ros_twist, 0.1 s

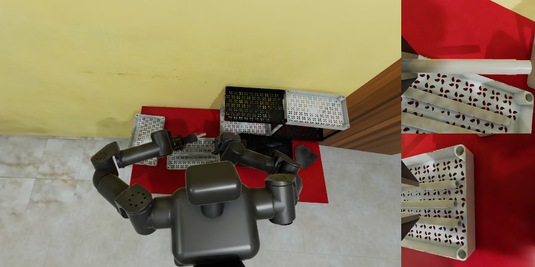R 306 -60 120, 2 36 -93, -100 9 1, 34. L 376 114 89, 34 -24 -91, -93 -24 -28, 17. Camera 25 26 1290, 31 -2 -95, -9 -100 -1

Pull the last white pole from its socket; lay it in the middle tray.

right_twist: {linear: {x: -0.008, y: -0.035, z: 0.013}, angular: {x: -0.03, y: -0.01, z: -0.01}}
right_gripper: {position: 0.034}
left_twist: {linear: {x: 0.010, y: -0.005, z: -0.008}, angular: {x: 0.15, y: 0.01, z: -0.09}}
left_gripper: {position: 0.000}
